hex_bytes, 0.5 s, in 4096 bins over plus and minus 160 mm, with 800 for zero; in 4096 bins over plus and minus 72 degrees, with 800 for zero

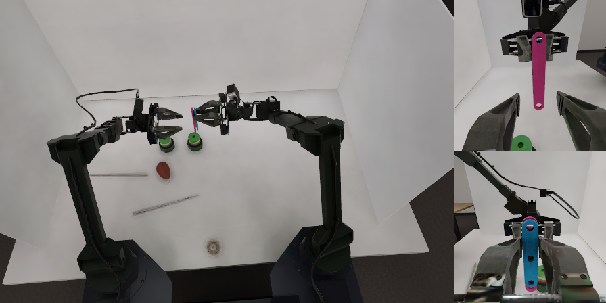R -109 720 574, -100 -1 -6, -6 2 100, 20. L -173 762 575, 100 1 6, 6 -1 -100, 45. Camera 960, -1 86 52, 100 1 0

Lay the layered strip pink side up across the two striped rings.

7FF7FC802800800800DFF7FF7F98027FF800804543
